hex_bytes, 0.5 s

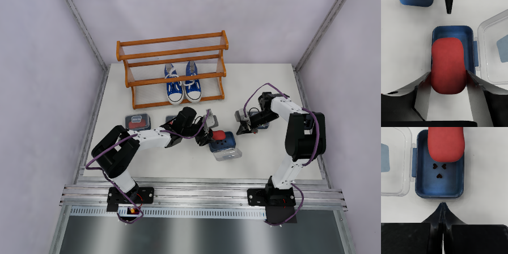R 213 892 439, -79 59 -16, -20 0 98, 0. L 88 872 418, 88 44 18, 21 -2 -98, 50. Camera 960, -1 88 47, 100 1 0

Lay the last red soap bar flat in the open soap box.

800800800800800800FFF7CA81D8497E17DE7F2B31
